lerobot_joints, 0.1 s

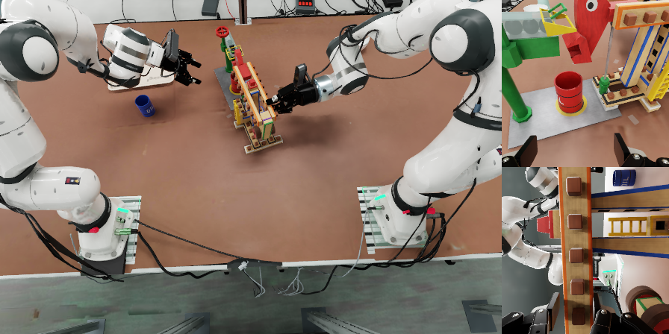R joints 10 22 16 -137 94 99 -67, 320 -76 212, -29 96 -1, -3 -2 -100, 41. L joints 0 27 -20 -119 -71 137 129, 548 182 128, 0 -79 -61, -100 -2 2, 86. Camera -257 11 1030, 39 -1 -92, -5 -100 -1
{"right_j1.pos": 9.6, "right_j2.pos": 21.8, "right_j3.pos": 15.9, "right_j4.pos": -136.7, "right_j5.pos": 94.0, "right_j6.pos": 98.5, "right_j7.pos": -66.9, "right_grip.pos": 46, "left_j1.pos": 0.2, "left_j2.pos": 26.7, "left_j3.pos": -19.8, "left_j4.pos": -118.6, "left_j5.pos": -70.9, "left_j6.pos": 137.4, "left_j7.pos": 129.4, "left_grip.pos": 96}

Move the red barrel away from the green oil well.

{"right_j1.pos": 9.6, "right_j2.pos": 21.8, "right_j3.pos": 15.9, "right_j4.pos": -136.7, "right_j5.pos": 94.0, "right_j6.pos": 98.5, "right_j7.pos": -66.9, "right_grip.pos": 45, "left_j1.pos": -0.9, "left_j2.pos": 35.6, "left_j3.pos": -22.2, "left_j4.pos": -111.2, "left_j5.pos": -76.3, "left_j6.pos": 139.7, "left_j7.pos": 134.2, "left_grip.pos": 96}
